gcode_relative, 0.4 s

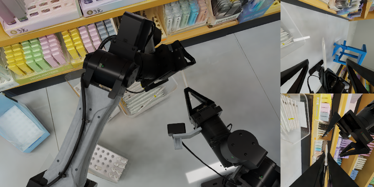R 279 -177 254, 98 17 -13, 10 17 98, 8. L 344 -164 274, -4 -78 -63, -3 -62 78, 94. Camera 150 -3 792, 30 -10 -95, -30 -95 0

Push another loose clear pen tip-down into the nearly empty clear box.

T1 G91 G1 X3.4 Y39.3 Z20.0 A1.5 B6.7 C6.8 S0.0
T2 G91 G1 X14.9 Y45.2 Z-10.1 A5.5 B2.7 C6.0 S98.0
